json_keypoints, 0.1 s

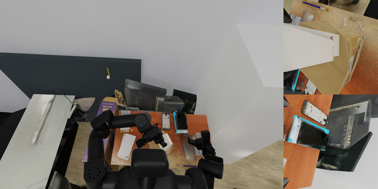R 365 -337 197, 81 18 -56, 26 -96 6, 107. L 310 -100 231, 20 -42 -89, 90 44 0, 83. Camera -86 23 1310, 57 3 -82, 6 -100 1
{"right": {"points": [268.0, -358.7, 264.8, 348.4, -276.0, 193.4, 381.2, -398.1, 201.2]}, "left": {"points": [285.8, -49.8, 336.9, 356.7, -77.0, 230.6, 263.9, -122.7, 230.7]}}

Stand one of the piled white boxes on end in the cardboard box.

{"left": {"points": [283.8, -51.4, 294.9, 334.7, -86.0, 187.3, 279.4, -113.3, 187.6]}}
